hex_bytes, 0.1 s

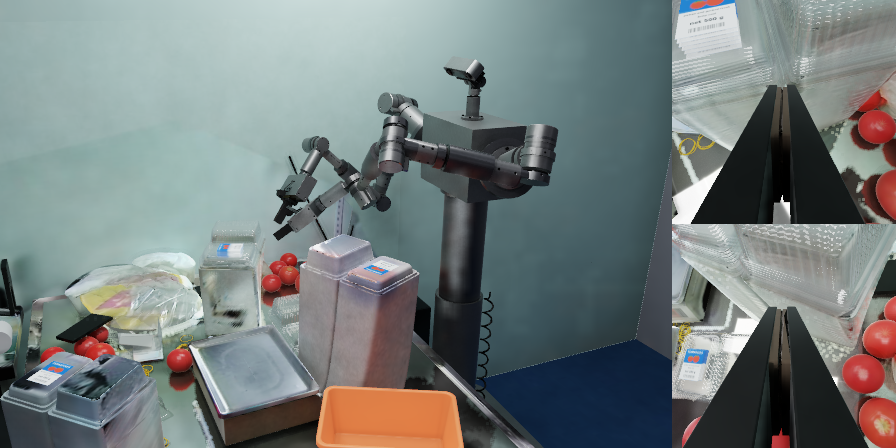R -186 681 1910, -47 72 -52, -48 28 83, 0. L -175 686 1782, -77 63 13, 22 7 97, 0. Camera 969, 0 34 94, 100 0 0

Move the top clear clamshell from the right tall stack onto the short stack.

91289182B7E281F82FFFF9547E38B27D081D81EFFF
